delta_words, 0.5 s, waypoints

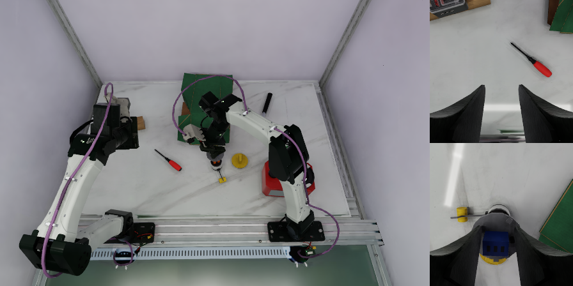R -13 838 463, -44 86 -25, -33 10 94, 43. L -288 722 448, -1 71 70, 100 0 1, 44. Camera 960, 0 86 51, 100 0 0

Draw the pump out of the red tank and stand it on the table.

R right 4 up 49 away 2 tipaway 1 cw 4 tipright 2 open 3 L right 0 close 1
